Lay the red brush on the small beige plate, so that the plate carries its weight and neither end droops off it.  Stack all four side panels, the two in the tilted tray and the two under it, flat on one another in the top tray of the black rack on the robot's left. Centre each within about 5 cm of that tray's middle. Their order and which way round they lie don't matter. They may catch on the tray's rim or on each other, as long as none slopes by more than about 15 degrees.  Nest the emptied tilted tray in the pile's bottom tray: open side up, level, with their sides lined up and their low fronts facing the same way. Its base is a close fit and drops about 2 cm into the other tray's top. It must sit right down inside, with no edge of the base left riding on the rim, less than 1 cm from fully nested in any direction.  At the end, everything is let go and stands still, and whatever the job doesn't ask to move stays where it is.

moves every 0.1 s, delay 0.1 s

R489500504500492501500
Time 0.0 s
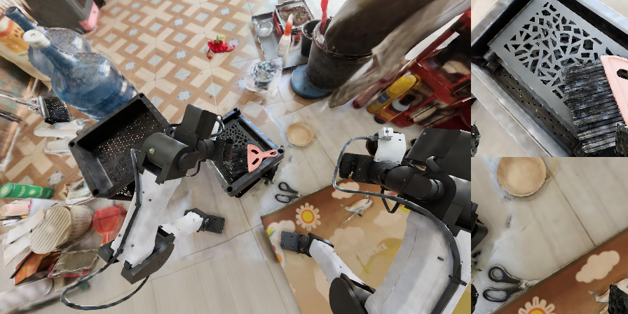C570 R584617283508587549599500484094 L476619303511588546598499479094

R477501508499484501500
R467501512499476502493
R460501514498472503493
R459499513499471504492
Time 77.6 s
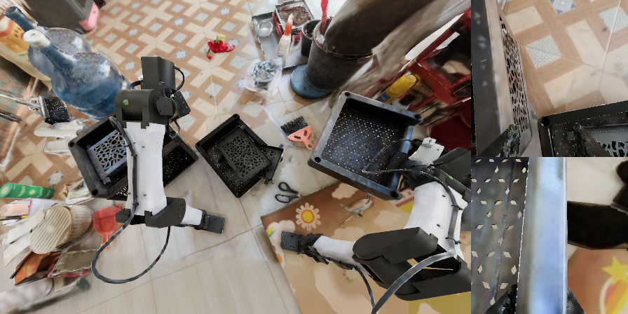C570 R645653298533574558587500450030 L439608333468578555587501549039

R500491501503500498490 L499503505
R500491501503500498490 L499503506
R500491501502500498490 L499503506
R500491500 L499502505
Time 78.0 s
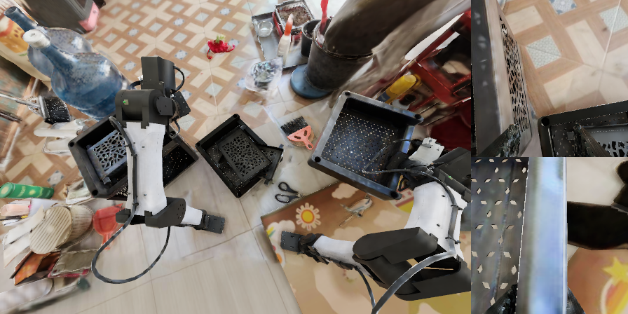C570 R645653298533574559587501450030 L439608333468578555587501549039

R501491500 L499503505
R501491500 L499503505
R500491501 L511507498501506498500
R500491501 L524512491501513497500
R501491500 L524511489501514497500
R501491500 L532506487503519495500
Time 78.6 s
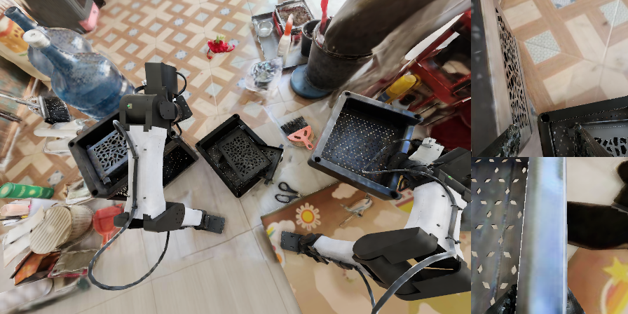C570 R645653298533574559587501450030 L441611331471579554588501547039

R501491500 L538506487504522494500
R501491500 L533509490501520496500
R500491501 L537510490501522495500
R500491501 L539511489502523495500
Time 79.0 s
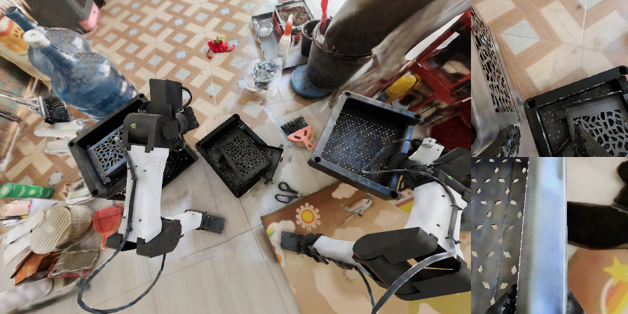C570 R645653298533574559587501450030 L449613325483578560595496532039

R500491501 L534513490501520496500
R500491501 L537509487502522495500
R500491501 L540509487503524494500
R501491500 L535510488501521495500
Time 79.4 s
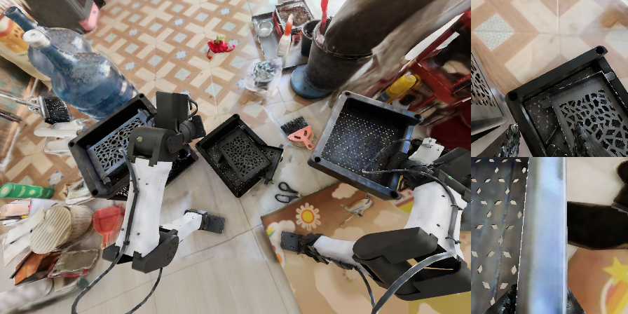C570 R645653298533574559587501450030 L458617320496578562598492516039

R500491500 L538510486501522495500
R500492500 L540510486502524495500
R500492500 L535511487501521496500
R500492500 L537510485502522495500
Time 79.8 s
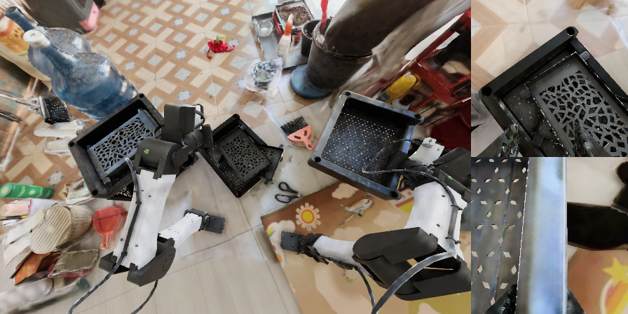C570 R645653298533574559587501450030 L467620315511578562599488498039

R500492500 L540510484503524494500
R500492500 L535509486502521495500
R500492500 L537509484502522494500
R500493500 L540509483503524494500
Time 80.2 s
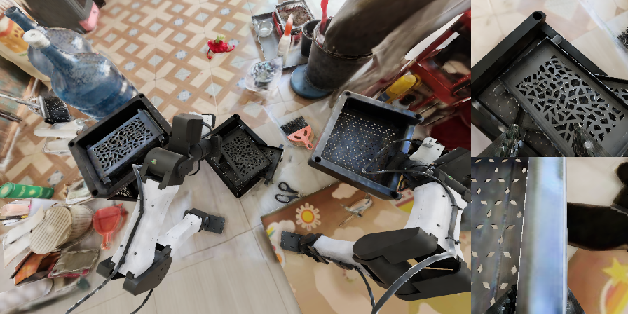C570 R645653298534573559587500450030 L476623310524577560597484481039

R500494500 L535510484502521495500
R500497500 L538508483502523494500
L540508482503524493500
L535508484502521494500
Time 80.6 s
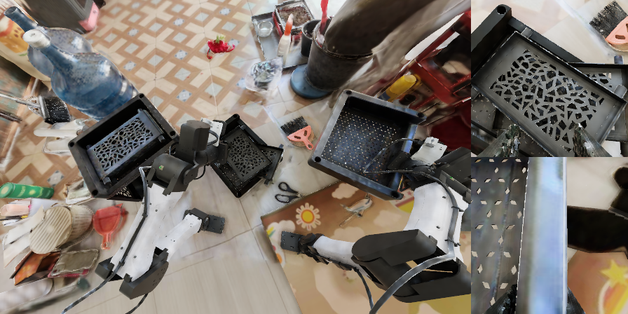C570 R645651298534572560587500450030 L484627305537575555591481465039

L537509481502523494500
L540508480503524493500
L535508482503521494500
L537508480503523494500
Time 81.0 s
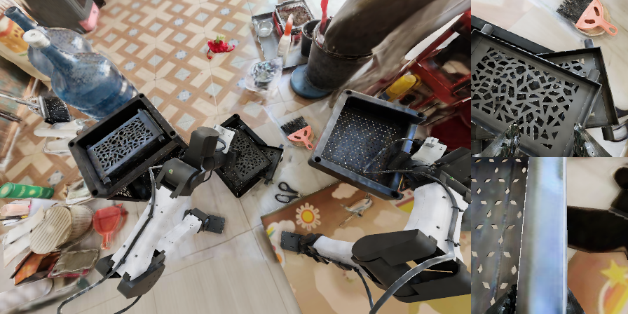C570 R645651298535572560587500450030 L495632299551573546581477447039

L540507479503524493500
L535506481503521493500
L535511480502522493500
L535515480503522493500
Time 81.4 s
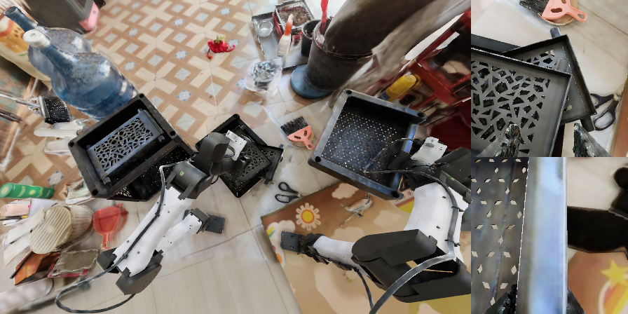C570 R645651298535572560587500450030 L503635295560570538571475434039

L533514480502521493500
L527520484502518494500
L521522490502514494500
L518527491502512496500
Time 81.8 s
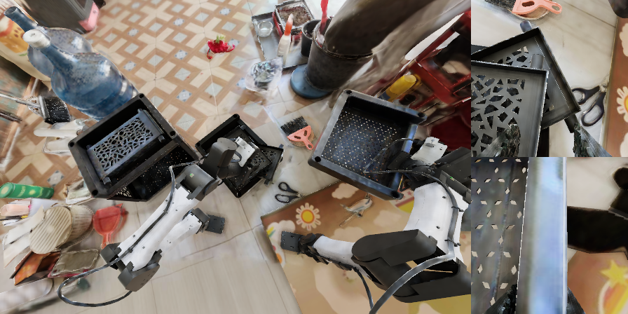C570 R645651298535572560587500450030 L510642291567568529561473425039

L515518492502510496500
L514513494502509496500
L511512496502507496500
L509515495501507497500
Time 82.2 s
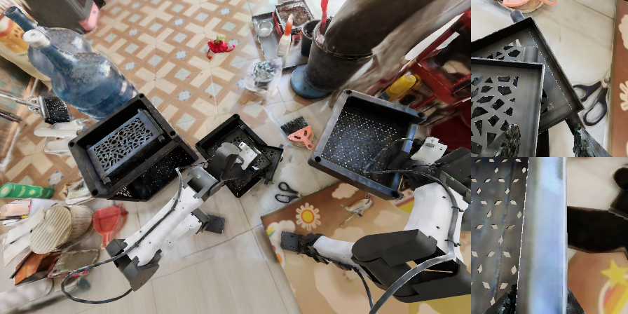C570 R645651298535572560587500450030 L511647290569567528558473423039

L508515495501507497500
L509512495501507497500
L508510495501506497500
L508510495500506498500
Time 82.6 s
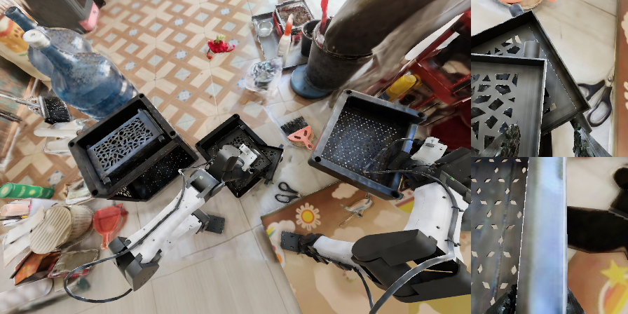C570 R645651298535572560587500450030 L512651290569567528557473423039

L507512494500506498500
L507511494500506498500
L507510494499506499500
L507506494500506498500
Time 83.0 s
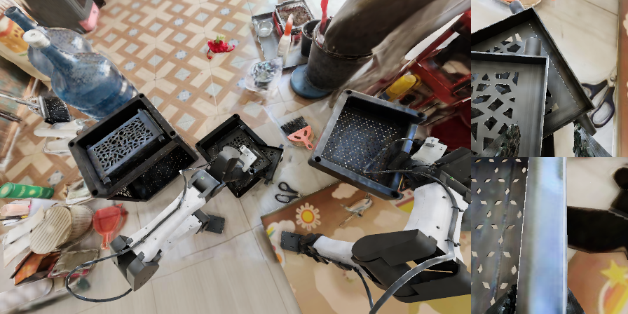C570 R645651298535572560587500450030 L512653290569566528557473423039

L507505494500506498500
L507505494499506499500
L506505493499506499500
L506505493499506499500
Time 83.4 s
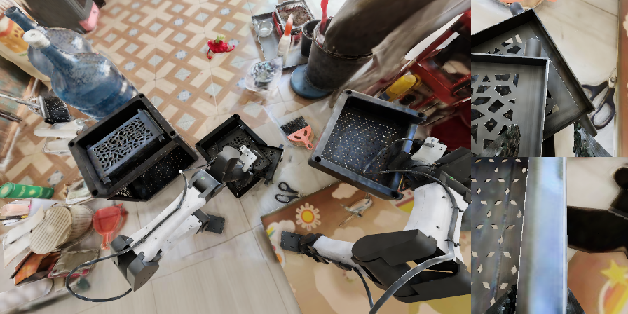C570 R645651298535572560587500450030 L512653290570566529557473422039

L506505493499506499500
L506505493499506499500
L506505493499506499500
L505506494499505499500
L504505496499504500500
L502503498
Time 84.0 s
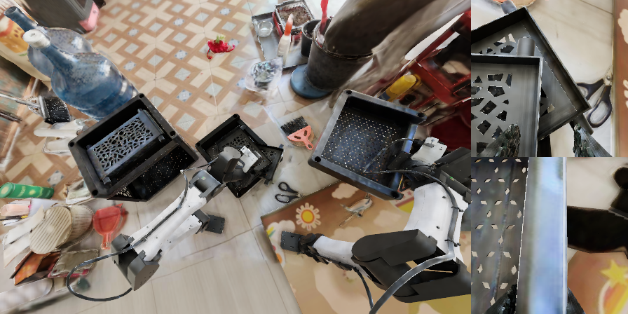C570 R645651298535572560587500450030 L513653289571565526554472421039

L502501499
hold
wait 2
L502510501501501499500
L503520502502501499500
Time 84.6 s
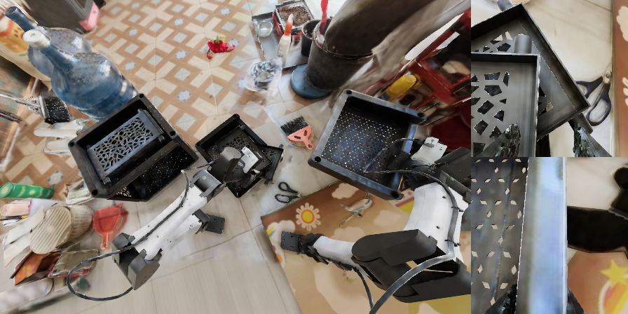C570 R645651298535572560587500450030 L513654289572565525553472420039

L503527502
L503526503502501500500
L504520505503501499500
L503517505504500498500
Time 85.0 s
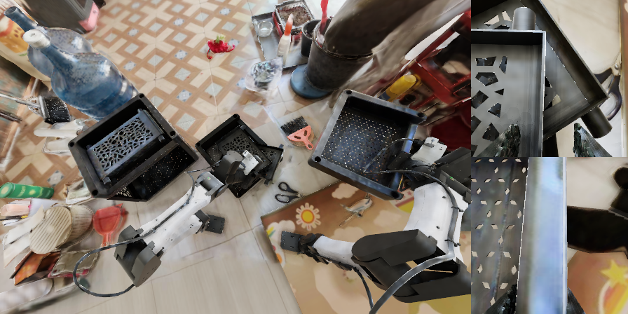C570 R645651298535572560587500450030 L514664288571566523552472419039

L502510504503500498500
L502503504503500498500
L501501503501500499461
L500502501501500500461
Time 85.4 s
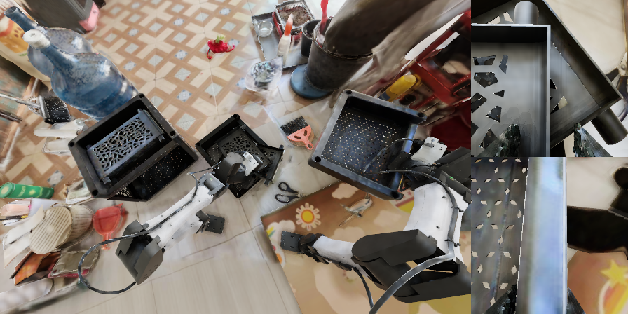C570 R645651298535572560587500450030 L514666289572564525552474418028

L499502500500500500484
L499502500500499500494
L499502500500499500494
L499502500500499500494
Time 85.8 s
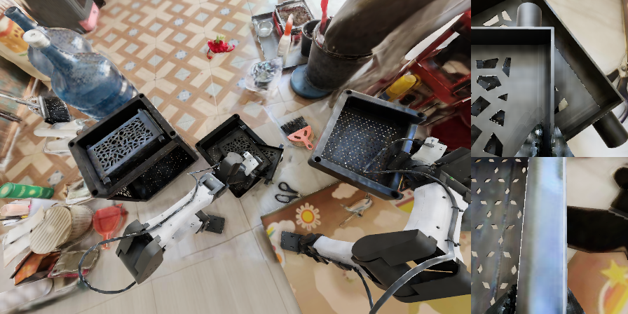C570 R645651298535572560587500450030 L515666289573564525551474418007

L498480500503500507494
L497458500507500513494
L496436502511500518494
L492424505514498519494
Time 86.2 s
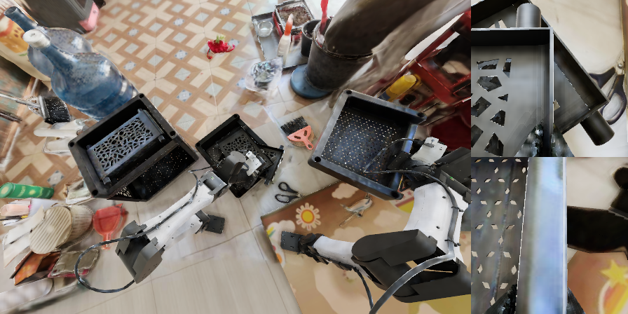C570 R645651298535572560587500450030 L517661289570567524550478416007

L484427503511496517494
L479435500506495515494
L477439499502495513494
L479441499499496511494
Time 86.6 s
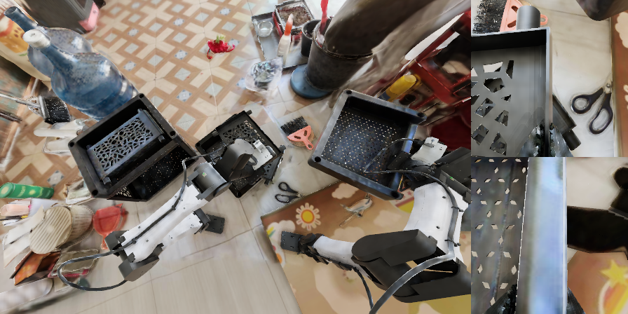C570 R645651298535572560587500450030 L519633290565568532551492414006

L482442498498497510494
L482442497498497510494
L475443502498493509494
L468445506498489509494
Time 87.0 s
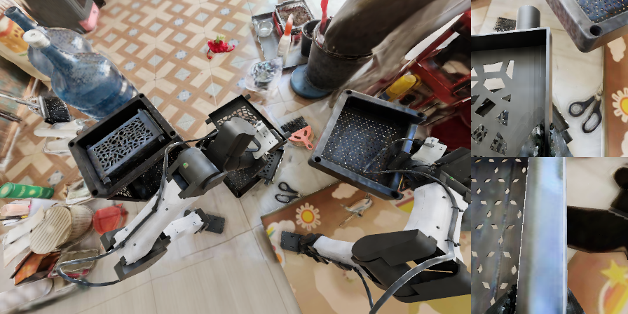C570 R645651298535572560587500450030 L518607292564569534552494415006

L458462512497484509494
L451478518496479509494
L450493518494478509494
L451499520495476507494
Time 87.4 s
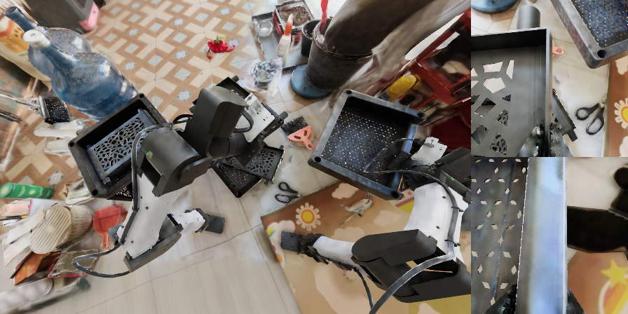C570 R645651298535572560587500450030 L512593296559570541560496420006

L451500523497475505494
L456500520498478504494
L456497522499477503494
L456496524500476502494
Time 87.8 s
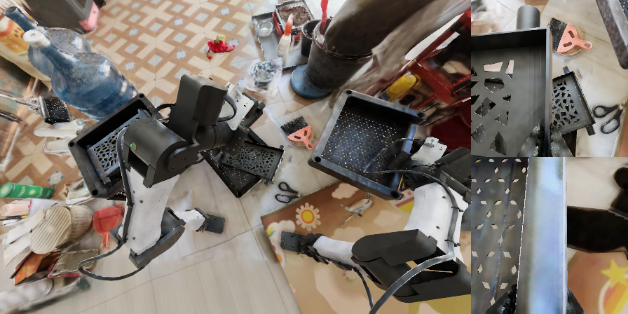C570 R645651298535572560587500450030 L501594303548573549574496433006

L460497522500477502494
L458498524500476502494
L456497525500475502494
L458497522501477502494
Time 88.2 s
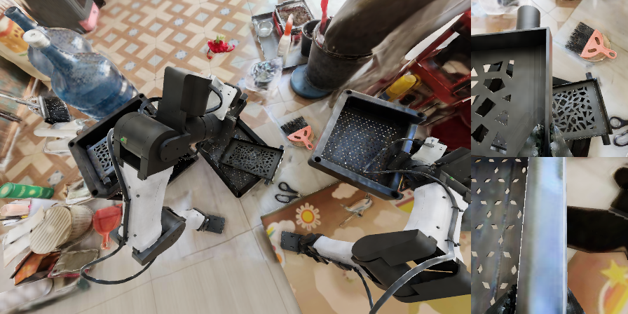C570 R645651298535572560587500450030 L490593312537573557586496450006

L455497521501476502494
L454497520501476502494
L457496519501477502494
L455496520501476502494
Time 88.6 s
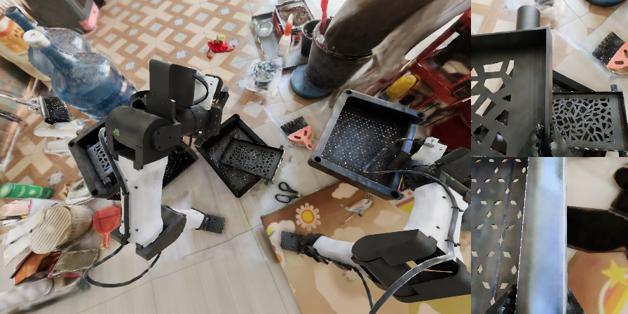C570 R645651298535572560587500450030 L479594318525574563594496467006

L452496518501475502494
L453496515501477502494
L450496514501476502494
L449496513501476502494
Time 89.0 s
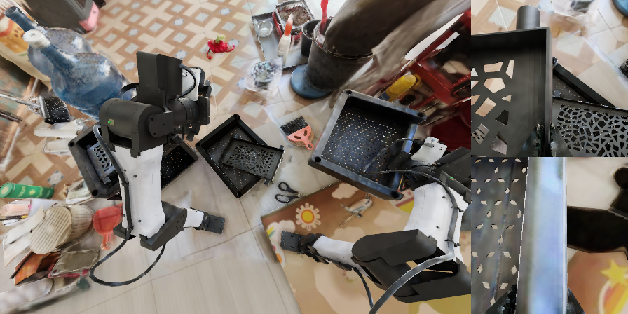C570 R645651298535572560587500450030 L470594324515574566598496482006

L451496511501477502494
L449497509501476502494
L447498508501476502494
L448497507501476502494
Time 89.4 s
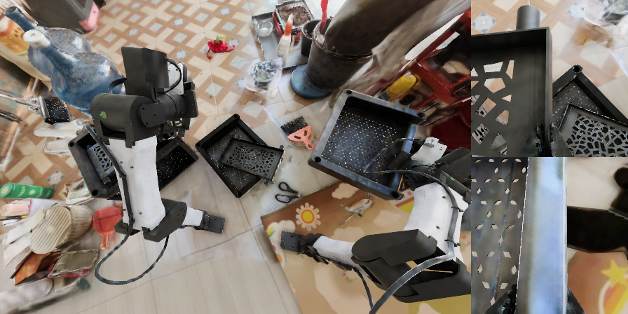C570 R645651298535572560587500450030 L458594329503574567600496500006

L446496508502476503494
L446496508502476503494
L447496506502476503494
L445494507503475503494
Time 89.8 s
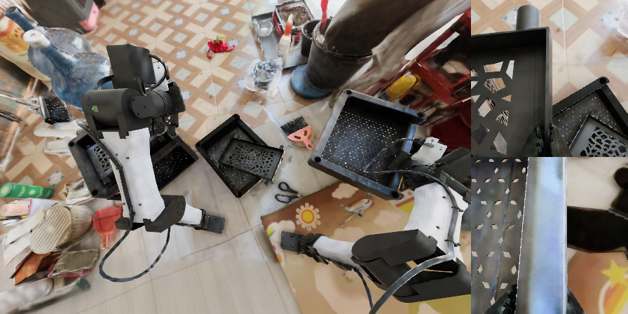C570 R645651298535572560587500450030 L445596332490574566598496519006

L444494506503475503494
L446494505503476503494
L445495504504476503494
L445496504504475503494
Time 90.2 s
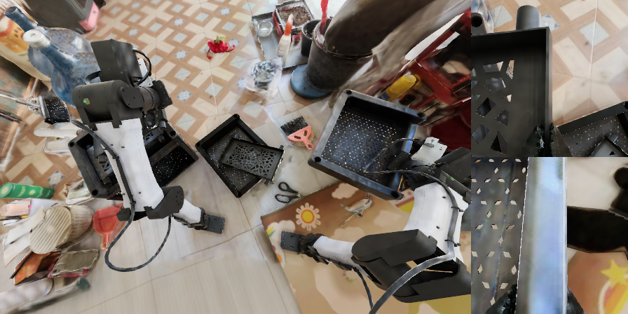C570 R645651298535572560587500450030 L430596336476574563592496539006

L448494504505476504494
L449496506505477504494
L453498505505479504494
L455498503505480504494
